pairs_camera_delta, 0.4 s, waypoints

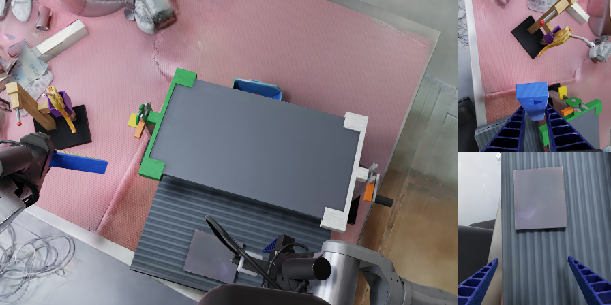R 66 271 967, -45 21 87, 29 -88 37, 103. L -354 12 857, -9 -15 98, 36 -93 -11, 28. Camera 1105, 0 -32 -95

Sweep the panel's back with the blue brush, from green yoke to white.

R: grip=+1 | L: position x=+37 y=-4 z=-12 rotation rx=-3.7 ry=+8.2 rz=-14.8 grip=-28
